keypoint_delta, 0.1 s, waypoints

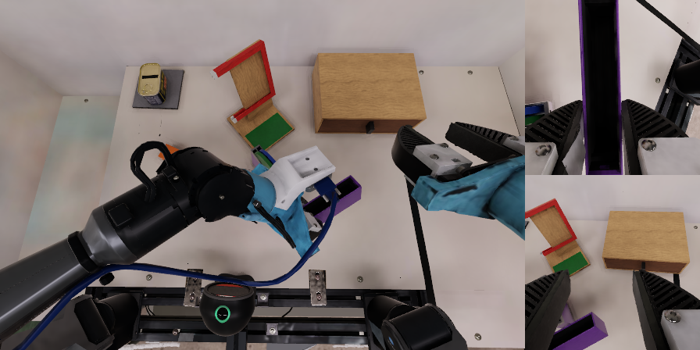R 199 257 122, -16 61 78, 99 9 13, 55. L 79 436 51, 58 81 -4, 43 -35 -83, 30. Camera 585, -1 96 28, 100 1 0

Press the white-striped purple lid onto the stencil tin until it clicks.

R517492515499454529481527479 L492477554542453517540473465
